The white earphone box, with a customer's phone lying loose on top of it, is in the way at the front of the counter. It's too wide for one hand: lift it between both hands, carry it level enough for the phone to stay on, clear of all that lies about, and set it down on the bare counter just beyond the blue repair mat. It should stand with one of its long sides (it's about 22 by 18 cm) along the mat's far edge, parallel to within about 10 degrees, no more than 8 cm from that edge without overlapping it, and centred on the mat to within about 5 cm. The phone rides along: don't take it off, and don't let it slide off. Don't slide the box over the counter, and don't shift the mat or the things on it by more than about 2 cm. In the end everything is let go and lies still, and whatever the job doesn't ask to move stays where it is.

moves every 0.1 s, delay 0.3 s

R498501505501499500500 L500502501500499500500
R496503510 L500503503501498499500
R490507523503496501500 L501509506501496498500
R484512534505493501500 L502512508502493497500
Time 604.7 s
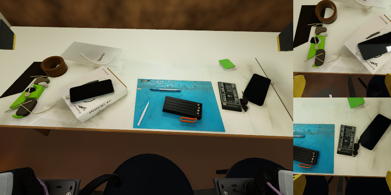C555 R592551322498588548600500504094 L415551321498588548600501501094

R474517548507491502500 L504517512504490495500
R466518558510489503500 L505518514506488494500
R452520565513487505500 L506521517507485493500
R443522569515486507500 L506522520509483492500
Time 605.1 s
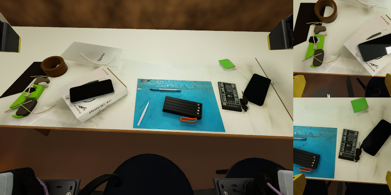C555 R588555329495587549599500510094 L415556322499588547600499505094

R430524566517485508500 L508525521510481491500
R423524564518484510500 L508526520511480490500
R414524554519484511500 L508526519512479489500
R410523547519483513500 L508525519512479488500
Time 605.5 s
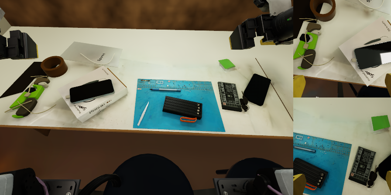C555 R567568349481582554596503529094 L418568326499587550597490520094

R405523533518483514500 L509525517513479487500
R403522525518482515500 L509525515513479487500
R401521511517482516500 L510526512513479486500
R401520501516482517500 L510525510514479486500
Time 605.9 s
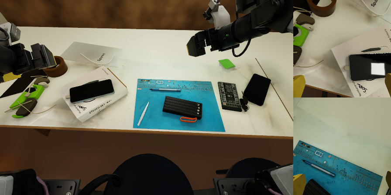C555 R543580358465574557589507546094 L421579329499584554592480534094

R406517489515482517500 L509524508514480486500
R410515482514483518500 L509522506513480486500
R421510475512484518500 L507517505513481486500
R429508471511485517500 L507515505512483486500
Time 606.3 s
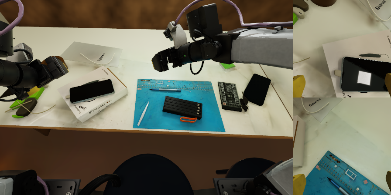C555 R509595354443562553574511566094 L426594328499580560580464549094

R442503472509487516500 L505511504511485488500
R452500474508489515500 L504509503510487490500
R466496481506492512500 L503503504509490492500
R476495487505494510500 L501500503507492494500
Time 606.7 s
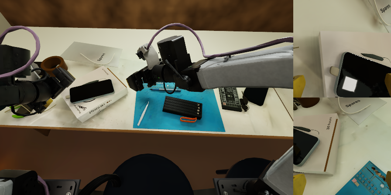C555 R490601344429552547562514577094 L429602326499577564568453556094

R485493494504497507500 L500496505506494496500
R490495498502498505500 L499496504505496498500
R494497498501499503500 L499497502503497499500
R495499498 L499497501
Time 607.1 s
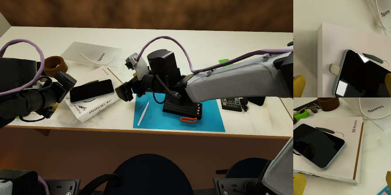C555 R483602339422544544555515582094 L430604326499573568561446558094

R495500498 L499498501
R495501498 L499498501
R496501498 L499498501
R497501499
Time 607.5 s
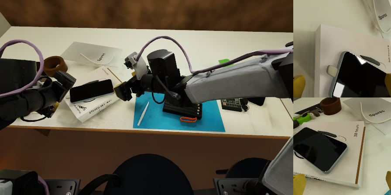C555 R482601339421542544555515582094 L430604327499572569559445558094

hold
hold
hold
hold
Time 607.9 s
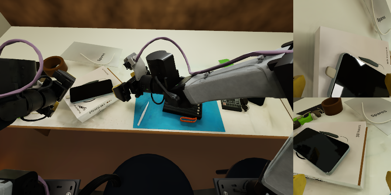C555 R481601338420542544554516583094 L429603327498571570559444558094

R489508503498495505500 L502507500
R479516505496490509500 L504514501500502500500
R479523508494491511500 L505522502
R484518510494494513500 L504525503
R492501510498498511500 L503516505
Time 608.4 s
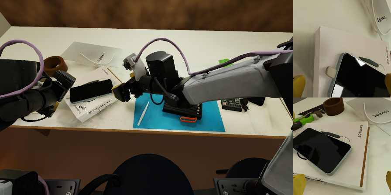C555 R477607338417541538549521585094 L430606327498571570559444558094

R492491512500499511500 L502509507
R491489512501499510500 L503505509503500500500
R489491511502500508500 L505505509
R490495508501500505500 L506505508
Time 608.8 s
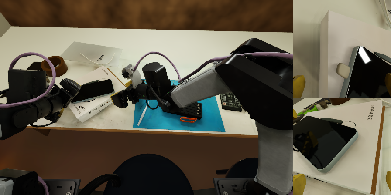C555 R475614338413538532544530584094 L431612327499572569560445558094

R490493506 L506502508
R489490506 L505500509
R490491504 L504499508
R490494501 L504496509502499499500
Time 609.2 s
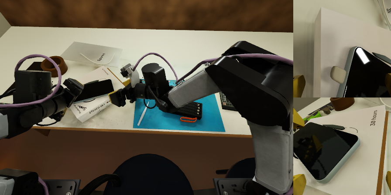C555 R472614340411533531542533585094 L433614328499572570560445558094

R490495499501499501500 L505492511503500498500
R488494496501498501500 L506490512504500498500
R488494495501496501500 L506490512504501498500
R490495495501497501500 L505491511503501498500
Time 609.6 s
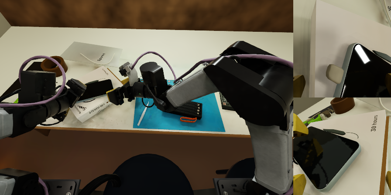C555 R471613340411532532542533584094 L434615329499572570560444558094

R490495495500497501500 L506490511503501498500
R490495495500497501500 L506490511503501498500
R490495495500497501500 L506490511503501498500
R491495495501497501500 L506490511503502498500
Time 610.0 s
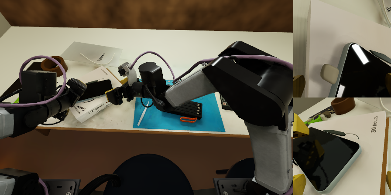C555 R470613340411532532542532585094 L434615329499571570560444558094

R491495495501497501500 L506490510503502498500
R492495494501497501500 L506490510503502497500
R492496494501497501500 L506490509504502497500
R493496494500497501500 L506490508504502497500
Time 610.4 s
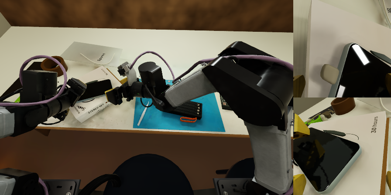C555 R470613341411532532542533584094 L434615330498572569560445559094

R494496494500496501500 L506490508504502497500
R495496493500496501500 L506490508504502497500
R495496493501496501500 L506491508504502497500
R495496493501496502500 L506491507504502497500
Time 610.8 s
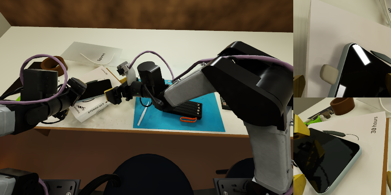C555 R469613341411533533543532584094 L434615330497572569560446559094

R495496493501496502500 L506491507505502497500
R492496486503493501500 L509488508506503496500
R488496479506490500500 L513485508507505494500
R486490477510489500500 L515479511509505493500
R484483476514488501500 L516472514511506493500
R485475477512488502500 L516465515512506493500
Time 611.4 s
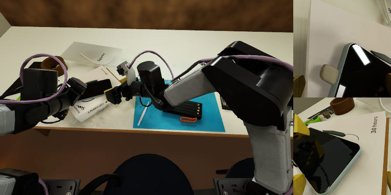C555 R469613341411533533543531585094 L434615330497573569560446559094

R485468478511489503500 L516459517513506493500
R486461479508490504500 L517453517513506493500
R486452479507490505500 L517450517512506493500
R487446479507490506500 L519451516511506493500
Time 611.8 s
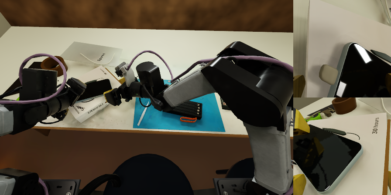C555 R469613340412533533542525587094 L433613329497573568560446560094

R488444480507490506500 L521453516510507493500
R495449484507491506500 L528460519510509493500
R502453487507493506500 L536466522509510493500
R509459492507494506500 L545473526509512493500
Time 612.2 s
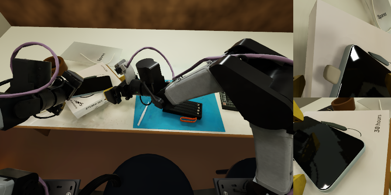C555 R469608341413535535544524587094 L433604331497571571560445558094

R513465492507495506500 L548479528509513492500
R509468490508494506500 L545483525509512492500
R505469489508494507500 L541482523509511491500
R502466490509494507500 L538479523511510491500
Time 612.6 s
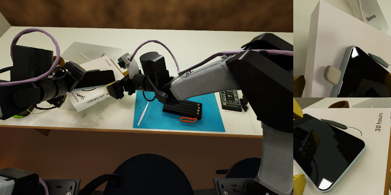C555 R475605344415536538548523585094 L439600336499571571563446555094

R500463491510494508500 L536476523512509490500
R499462491510493509500 L535475523512509490500
R498462491511493509500 L534474522512509490500
R497461491511493509500 L534474521512509490500
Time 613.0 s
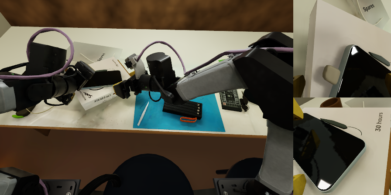C555 R480607345417538540551524583094 L443603338502572569566447554094

R497461490510493508500 L534475520512509490500
R496461490510493508500 L534475520512509490500
R495461490510493508500 L532475519512508490500
R492461489510492508500 L530475517511508491500
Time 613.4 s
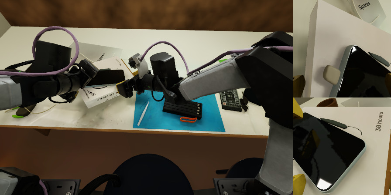C555 R482607346418538542553524582094 L446603341503572569567447552094

R490461488510491508500 L528475515511508491500
R490462487510491508500 L528475514511507491500
R489462487510491508500 L527476514511507491500
R489462487510491508500 L527476514511507491500
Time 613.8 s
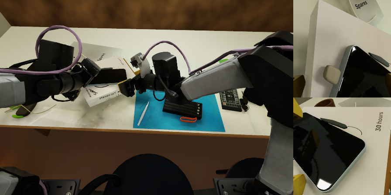C555 R484607347418538544554524581094 L447603342504571570567446551094

R489462487510491508500 L527476514510508490500
R489462487510491508500 L527476514510508490500
R489462487510491508500 L527476514510508490500
R489462486510491508500 L527476513510508490500
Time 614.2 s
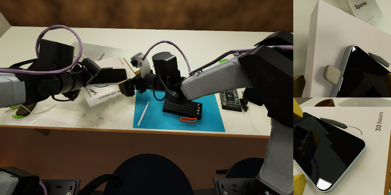C555 R484607347418538544554524581094 L447602342503571570567446551094

R489462486510491508500 L527477513510507490500
R499459490514493508500 L533477518512508491500
R510456494518495507500 L539476522513509491500
R517456499518497507500 L548476529514511491500
R519456504517499507500 L553474533513512491500
R520457507516500507500 L556475535513513491500
R521459507515500507500 L559476534512514491500
R521460506514500507500 L562477532512516492500
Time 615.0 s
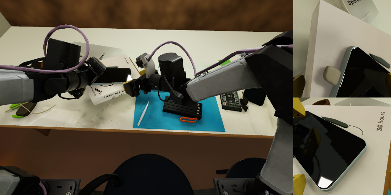C555 R491607349421537548558520579094 L453603347507570571569445547094

R521461506513500507500 L563477530511516492500
R519462506513500507500 L564478527510517491500
R516462504513499506500 L562478524510517491500
R510463501513497506500 L556479518509516491500
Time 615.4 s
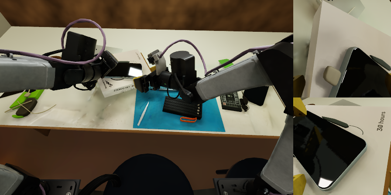C555 R501606354426536556565518574094 L464603356512568572573444540094

R506463500513496506500 L553480513508516490500
R503463499513495506500 L551481510507516490500
R502463498513495505500 L551483508506516490500
R501464497513495505500 L549483505505515490500
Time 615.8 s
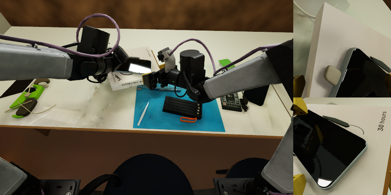C555 R509606358430536562570517570094 L471602363515566573575444535094

R499464496512494505500 L548484503505515490500
R496464495512494505500 L545484500505514490500
R496464495512494505500 L545485499504514491500
R496464495512494505500 L546486499504515491500
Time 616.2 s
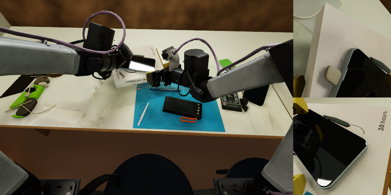C555 R513606360432535564572517567094 L475602366518565574576443532094

R497464496512494505500 L547486499504515491500
R495465495512493505500 L545487497503515491500
R493465494512493505500 L542488494503514491500
R491465493512492505500 L540488493503514491500
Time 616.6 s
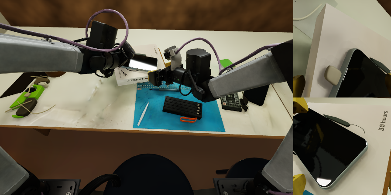C555 R515606361433535565573516566094 L477601368519564574577443530094

R490465492512492505500 L540488492503514490500
R490464492512492505500 L540488492503514490500
R490465492512492505500 L540488492503513490500
R490465492512492505500 L540488492503513491500
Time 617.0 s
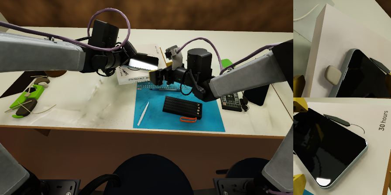C555 R515606361434535566574516566094 L478601369519564574577443529094

R490464492512492505500 L539488492503513491500
R490465492512492505500 L539488492503513490500
R494465495512494505500 L543493494501515491500
R498466497512495505500 L548497495500516492500
R507465502512498505500 L558499500500518492500
R513465506512499506500 L565499501499520493500
R519465510511501506500 L572498504499522493500
R521464512511502507500 L576498505500523493500
R511464507511500506500 L564498498499520493500
R510466508512499506500 L565499496499520493500
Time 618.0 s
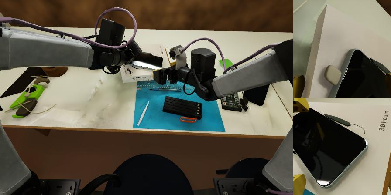C555 R522607364438536570578517561094 L485603375523564573579444525094

R512469510512500505500 L567500496498521494500
R508469508512498505500 L563499493499520494500
R511473511511500504500 L568501492499521494500
R512477514510500503500 L570502492498522494500
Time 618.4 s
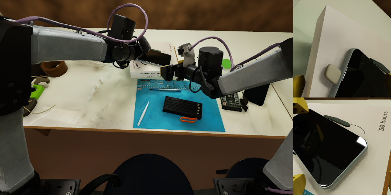C555 R530607368443536574582517554094 L494603382528564572580444519094

R507477512510499503500 L564501491498520494500
R510479516510499503500 L569502489498522494500
R512478519510500503500 L572502488497522495500
R508476517511499503500 L567500486497521494500
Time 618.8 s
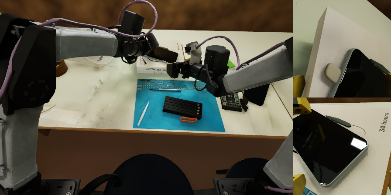C555 R538607372449536578586516548094 L503603389532562571581443513094

R510476516511500503500 L570503483497522494500
R509477515511500502500 L570506480496522495500
R508480515511499502500 L570509481496522494500
R505482513511498502500 L566513476496521494500
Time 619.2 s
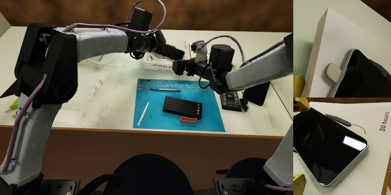C555 R544609376454536581589517543094 L510604395536562570582444508094

R497488508511496502500 L557520469495520495500
R492491505511495502500 L551525467496518495500
R490490504511495502500 L549523466496517494500
R490491502510494502500 L549520466497517493500
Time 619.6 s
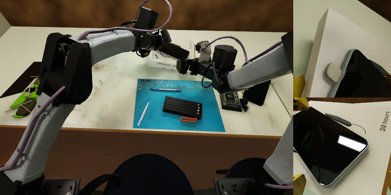C555 R550612379458536583591517539094 L516608399539562568583444503094

R492495500508495501500 L548521467496516493500
R492498499506495501500 L546521467496516494500
R493499498505495501500 L546517467496516493500
R493500496503495501500 L544515467496515494500
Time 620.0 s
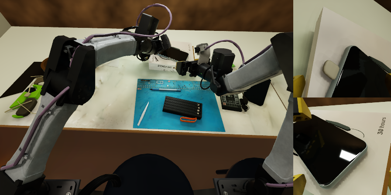C555 R549613381458533584591516539094 L516613399539563567583445504094

R494502495502495500500 L543517466495515495500
R495504494500496500500 L541520466494515495500
R495505494500496500500 L540523465493514496500
R496507493499496500500 L538525465493514496500
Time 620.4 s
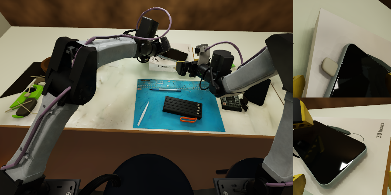C555 R550614381458531585591515539094 L516614399539563568583445503094

R497509493498496500500 L537527465492514497500
R496508493498496500500 L537527465492514497500
R496509493498496500500 L537527464491514497500
R496509493498496500500 L537527464491514497500
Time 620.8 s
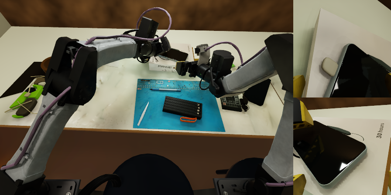C555 R550614381458530586591515539094 L516614399539562568583444503094

R496509493498496500500 L537527464492514497500
R496508493498496499500 L537527464492514497500
R496508493498496499500 L537527464491514497500
R496509493498496499500 L537527464491514497500
R496508493498496500500 L537527464491514497500
R505507496498500499500 L524528472490510500500
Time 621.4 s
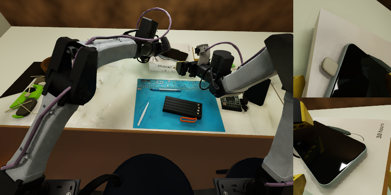C555 R550614381458530586591515539094 L517614399539562568583444502094

R514506499497504498500 L511529480489507504500
R514506499497504498500 L510529480489507504500
R521496496498506499500 L498523485490504504500
R529487494499507500500 L486516489492502504500
R530485493499508500500 L483514490493501504500
R533485489498507501500 L475512489493501504500
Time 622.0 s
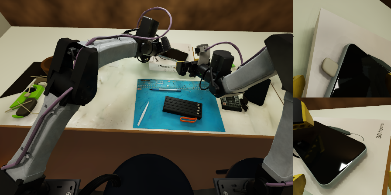C555 R550614381458530586591515539094 L517614400539563567584445503094

R536489487495507501500 L466508490494499505500
R535486484495507501500 L467491488495499505500
R530480484495506501500 L466475490498498504500
R521471483496505499500 L471462490500497504500
